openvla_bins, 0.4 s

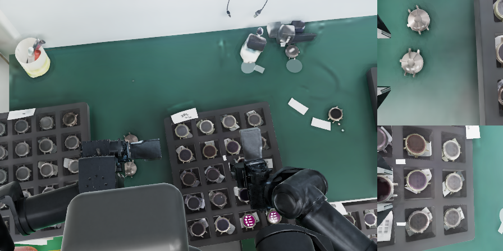R 151 105 1199, -6 -18 98, 99 -13 3, 39. L -192 109 1192, 1 26 97, 12 96 -26, 64. Camera 1245, 0 -27 -96

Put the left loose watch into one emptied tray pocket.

123 133 131 128 127 124 68 128 128 128 128 128 128 156
